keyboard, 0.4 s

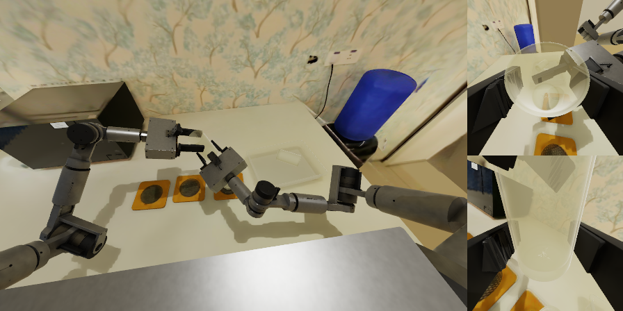R -108 449 422, -56 8 83, 76 -35 55, 62. L -128 390 413, 91 34 23, 21 8 -97, 61. Base. Head -8 49. Camera 683, -1 75 66, 100 1 0

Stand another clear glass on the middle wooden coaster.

R> r1 z10 L> a1 r1 k1 x13
